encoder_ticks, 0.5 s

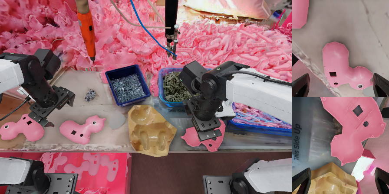R joints 35 78 54 -65 0 109, 178 -184 95, 2 1 -100, -96 -29 -2, 94. L joints -8 78 53 -64 0 -68, 217 280 92, 3 0 -100, 87 -49 2, 88. Camera -93 -26 648, 57 1 -82, 2 -100 -1
2450,2932,2661,1311,2049,3284,94,1957,2934,2653,1324,2046,1270,88

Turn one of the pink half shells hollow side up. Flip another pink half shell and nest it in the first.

2454,2932,2657,1298,2049,3293,93,1956,2935,2648,1306,2050,1267,88
